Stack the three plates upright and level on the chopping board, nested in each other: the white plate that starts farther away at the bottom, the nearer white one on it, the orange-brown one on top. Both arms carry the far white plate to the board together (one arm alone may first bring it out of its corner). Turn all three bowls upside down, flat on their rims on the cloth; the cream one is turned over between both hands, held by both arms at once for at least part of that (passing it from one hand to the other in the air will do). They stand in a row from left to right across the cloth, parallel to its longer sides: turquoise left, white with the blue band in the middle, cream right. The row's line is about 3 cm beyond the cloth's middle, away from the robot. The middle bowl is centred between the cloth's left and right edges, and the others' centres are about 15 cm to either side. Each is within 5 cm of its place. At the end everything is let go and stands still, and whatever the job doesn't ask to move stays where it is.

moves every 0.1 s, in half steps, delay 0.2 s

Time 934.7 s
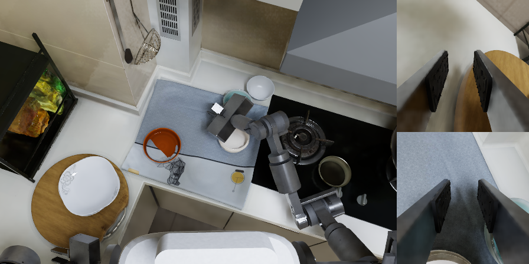C567 R520789405466572560566473570028e584767299 L384797273414545523497450586025e407768193

R521500506498506501500e504500501
R504500501
hold
hold
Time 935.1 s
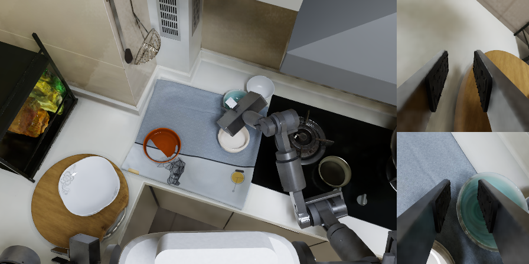C567 R527789407471573561573475564028e585768299 L384797273414545523497450586025e407769194

hold
L506498511501502502500e505506509
L515490541499504509500e518520536
L528478579495508516500e536536572
L540464611494510521500e550542603
L550446635493510525500e560544632
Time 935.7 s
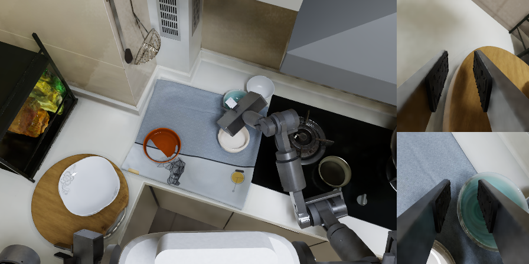C567 R527789407471573561573475564028e585768299 L387796282412540526504452588025e411772203

L559428649492508528500e568536652
L565412654493506530500e571522662
L567402642492506528500e566506657
L564396626493502525500e561492648
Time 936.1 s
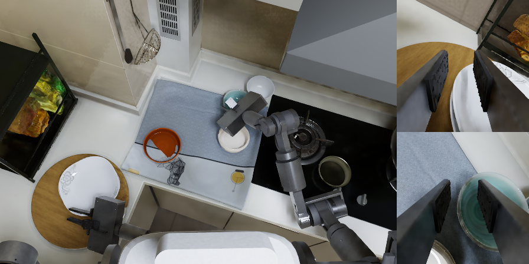C567 R527789407471573561573475564028e585768299 L399782312407523530520461590025e423779231

L555402604494500521500e553482626
L541422575494500515500e540480590
L525448544499500509500e522486556
L509478516e509494520
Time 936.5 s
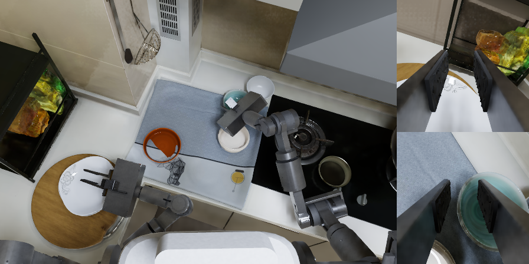C567 R527789407471573561573475564028e585768299 L411762334405509530527471592025e434778255

L501496502
hold
hold
hold
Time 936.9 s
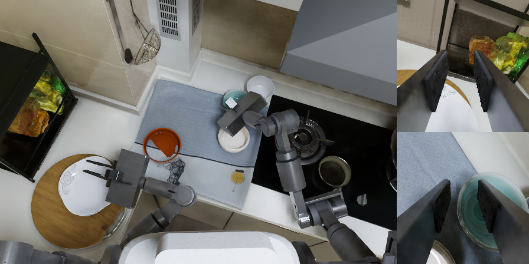C567 R527789407471573561573475564028e585768299 L412759336405508530527471592025e436776260

L502506508501504497500e499500498
L509522522503512489500e494504494
L522546541505522477500e488506489
L539568555507532468500e482508483
L560584561508538460500e477510476
L581594556507540451500e474510473
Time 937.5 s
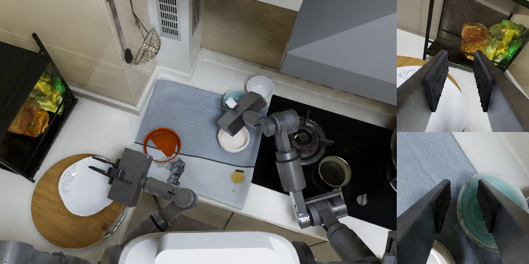C567 R527789407471573561573475564028e585768299 L417768344413520545535463586025e434777258

L600594543505540446500e474510473
L614594528502538442500e474510471
L619582512499532446500e477508474
L610566496497526453500e483506480
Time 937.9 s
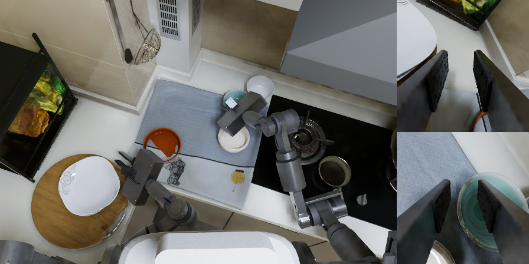C567 R527789407471573561573475564028e585768299 L438789354444547568539443572025e429779253

L589546490496518461500e484504482
L551526490497510478500e492502490
L520510496499504492500e494502496
L504504499
